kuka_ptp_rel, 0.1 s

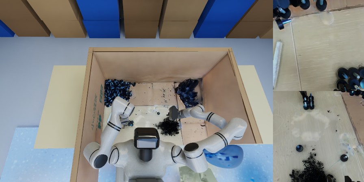R joints 32 53 -145 -104 -84 -44 130, 257 -225 111, 5 34 -94, 99 -14 0, 31. L joints -116 -106 44 -100 50 5 -71, 216 124 27, 0 0 -100, -14 -99 0, 5. Camera 40 57 1237, 37 -2 -93, -1 -100 2

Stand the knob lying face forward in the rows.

R: GRIP(32.2)
L: PTP_REL {A1 0.10, A2 0.05, A3 -0.20, A4 0.23, A5 0.07, A6 -0.31, A7 0.00}
L: GRIP(0.0)
